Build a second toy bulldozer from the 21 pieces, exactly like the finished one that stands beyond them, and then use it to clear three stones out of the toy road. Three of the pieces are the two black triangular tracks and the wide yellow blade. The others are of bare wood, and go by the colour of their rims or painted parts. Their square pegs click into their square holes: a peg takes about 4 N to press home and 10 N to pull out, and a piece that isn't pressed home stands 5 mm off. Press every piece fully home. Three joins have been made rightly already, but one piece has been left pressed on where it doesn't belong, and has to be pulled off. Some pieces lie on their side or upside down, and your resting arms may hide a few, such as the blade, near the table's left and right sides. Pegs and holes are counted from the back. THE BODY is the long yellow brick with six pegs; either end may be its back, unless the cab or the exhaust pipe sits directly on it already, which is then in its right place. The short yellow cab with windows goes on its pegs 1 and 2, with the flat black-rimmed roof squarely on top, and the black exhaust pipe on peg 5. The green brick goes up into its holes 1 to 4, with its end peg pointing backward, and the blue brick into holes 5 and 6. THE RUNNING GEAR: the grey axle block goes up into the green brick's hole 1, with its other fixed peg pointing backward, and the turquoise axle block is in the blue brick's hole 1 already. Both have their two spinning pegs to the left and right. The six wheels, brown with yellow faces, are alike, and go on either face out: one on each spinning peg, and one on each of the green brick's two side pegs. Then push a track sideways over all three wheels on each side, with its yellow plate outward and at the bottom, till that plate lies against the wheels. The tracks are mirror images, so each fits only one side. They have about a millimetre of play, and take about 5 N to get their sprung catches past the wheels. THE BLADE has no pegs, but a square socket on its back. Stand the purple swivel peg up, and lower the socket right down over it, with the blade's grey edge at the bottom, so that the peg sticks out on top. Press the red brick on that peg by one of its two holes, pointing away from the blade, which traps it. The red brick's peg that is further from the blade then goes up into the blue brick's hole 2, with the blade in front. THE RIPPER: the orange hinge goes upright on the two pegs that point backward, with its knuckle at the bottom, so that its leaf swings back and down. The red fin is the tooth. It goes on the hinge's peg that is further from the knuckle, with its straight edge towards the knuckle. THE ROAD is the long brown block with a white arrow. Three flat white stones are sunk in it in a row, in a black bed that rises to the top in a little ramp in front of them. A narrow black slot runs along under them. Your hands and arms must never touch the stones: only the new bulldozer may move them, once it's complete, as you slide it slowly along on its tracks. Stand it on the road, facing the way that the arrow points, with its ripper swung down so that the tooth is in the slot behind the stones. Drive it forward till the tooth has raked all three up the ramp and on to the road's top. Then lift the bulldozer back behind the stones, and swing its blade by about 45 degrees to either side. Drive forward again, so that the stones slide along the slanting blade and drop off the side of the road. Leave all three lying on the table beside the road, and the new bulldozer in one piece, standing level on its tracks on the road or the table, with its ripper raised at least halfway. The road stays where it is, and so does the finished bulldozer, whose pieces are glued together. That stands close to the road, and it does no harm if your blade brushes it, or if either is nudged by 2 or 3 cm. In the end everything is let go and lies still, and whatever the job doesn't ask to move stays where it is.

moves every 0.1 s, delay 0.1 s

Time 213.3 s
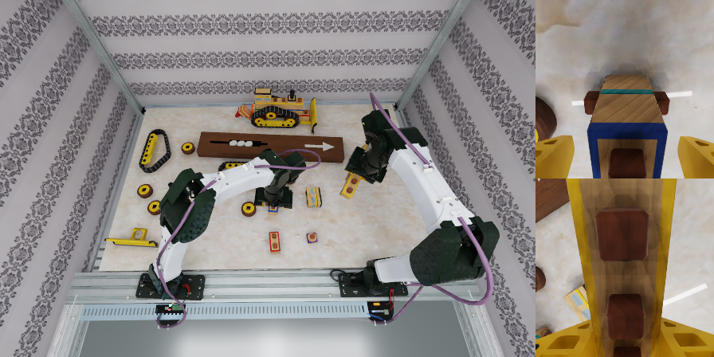C560 R566669353496597524587515454031 L502701340500600500600500492066

L501500500500500500460
L501500500500500500460
L501500500500500500460
L500500500500500500469
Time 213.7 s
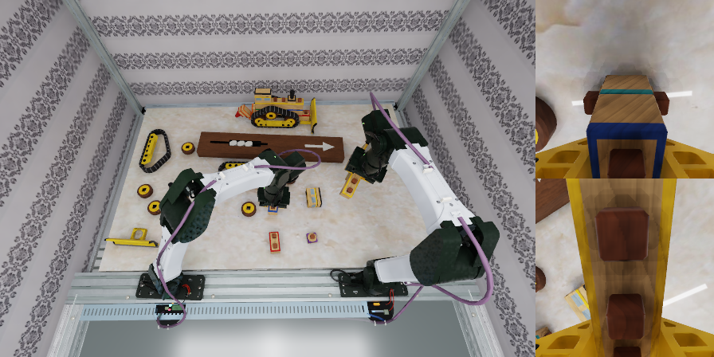C560 R567669353496597524587515454031 L502701340500600500600500492031

L500500500500500500470
L500500500500500500470
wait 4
L500492500
L500484500
L501470501500501500490
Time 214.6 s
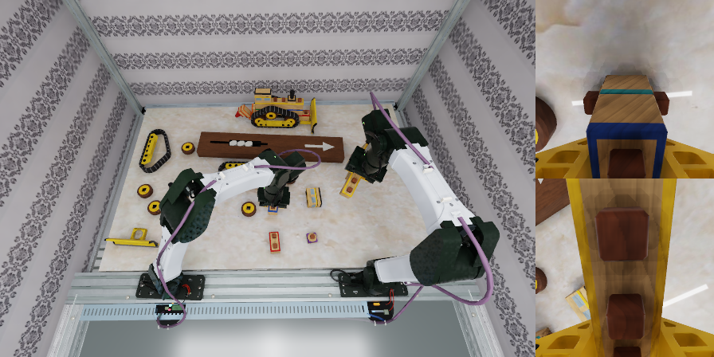C560 R567669353496597525587516453031 L502701340500600500600500492031

L502456503500503500490
L506459508500511500490
L507471510499518501490
L505488509498524503490
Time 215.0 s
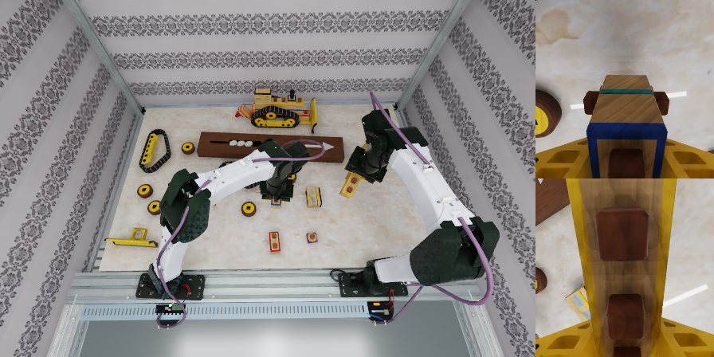C560 R567669353496597525587516453031 L506689343504600503599497485031

L504499509497526504490
L503500510497527503490
L505497514498527501490
L503501512499522500490
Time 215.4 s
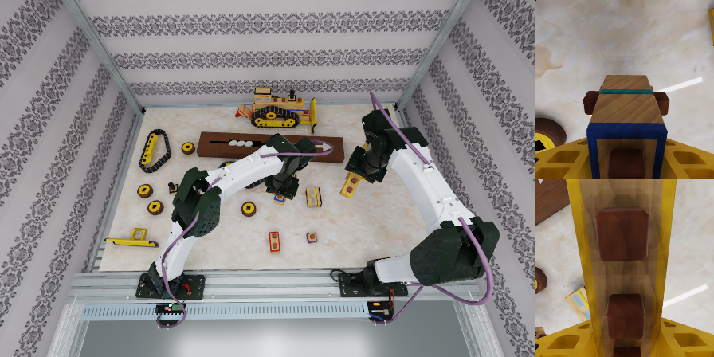C560 R567669353496597525587516453031 L509692347500600501592500462031

L500505508499517500490
L499508504499512500490
L500507504499508499490
L500509505500505499490
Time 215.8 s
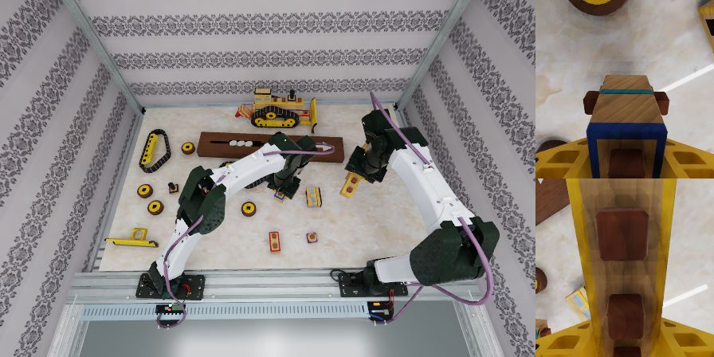C560 R567669353496597525587516453031 L509694348499600500586500449031

L500510505500503499490
L501510505
L501509506
L501509506
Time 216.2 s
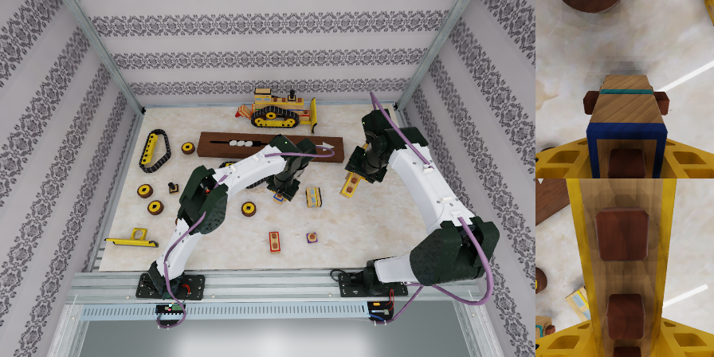C560 R567669353496597525587516453031 L509697348499600499585501448031

L501507506
L501504506
L502502506
L501501505
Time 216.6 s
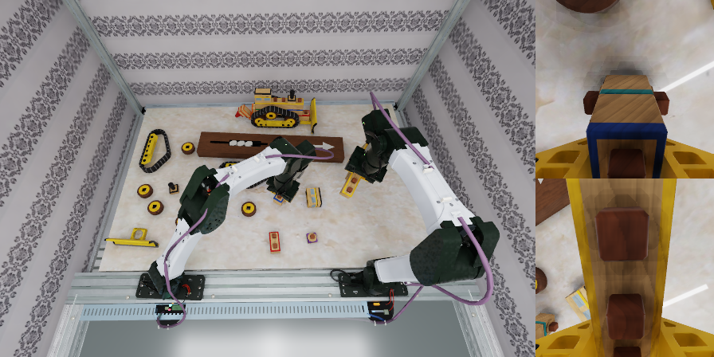C560 R567669353496597525587516453031 L509699348499600499585501448031

L500501505
L500501505
L500500504
L500500505
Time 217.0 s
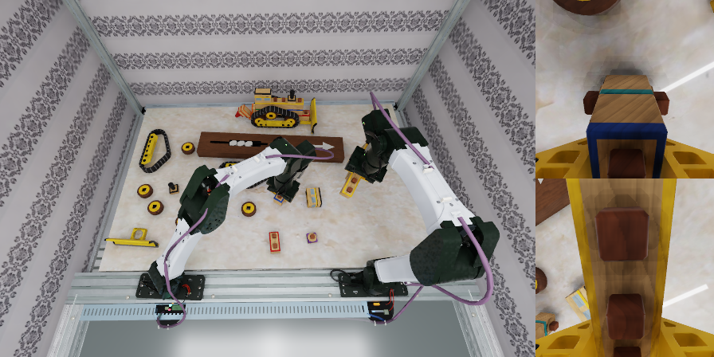C560 R567669353496597525587516453031 L509699348499600499585501447031

L500500505
L500500504
L500500504
L500500505
L500500505
L500499505
L501499505
L500499505
L500499505
L500499505
L501499505
L501499505
L501499504
L501499504
L502499503
L502499503
L501499503
L502499503
L501500503
L501502503
L501503503
L501503503
